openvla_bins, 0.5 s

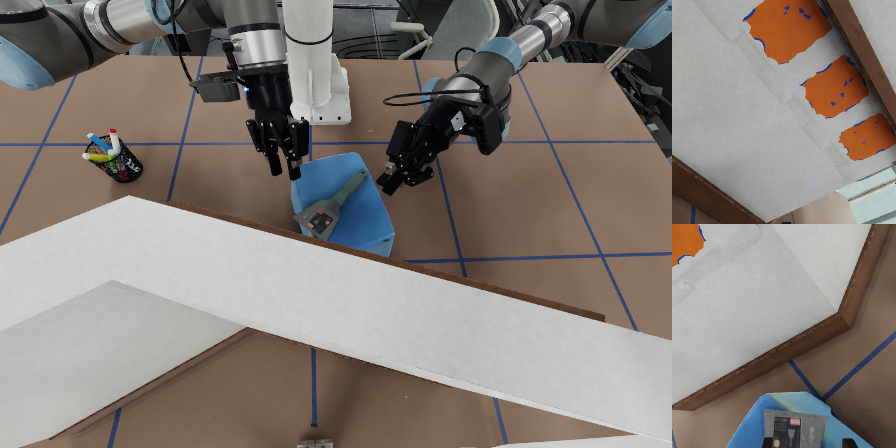R -94 -96 519, 11 86 51, -75 -26 61, 51. L 89 -69 485, -67 74 -8, -51 -53 -68, 21. Camera 703, 5 -42 -91

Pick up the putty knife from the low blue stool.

149 121 139 133 115 139 148 131 132 120 138 113 130 33
